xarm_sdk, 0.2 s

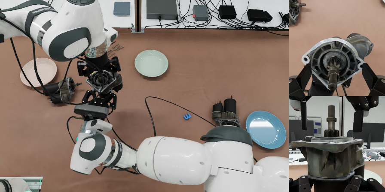R 422 142 223, 99 -17 0, -17 -99 0, 63. L 415 139 300, 1 2 -100, 17 -99 -2, 88. Camera -2 -4 951, 46 -3 -89, -1 -100 3
right.set_servo_cartesian([421.8, 142.3, 223.1, 160.7, -89.8, 9.8])
right.set_gripper_position(604)
left.set_servo_cartesian([415.3, 139.3, 300.3, -179.0, -0.6, 9.5])
left.set_gripper_position(849)

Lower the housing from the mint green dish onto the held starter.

right.set_servo_cartesian([421.9, 142.3, 227.1, 215.4, -89.8, -45.0])
right.set_gripper_position(223)
left.set_servo_cartesian([413.6, 147.9, 362.1, -178.7, -0.3, 9.7])
left.set_gripper_position(850)
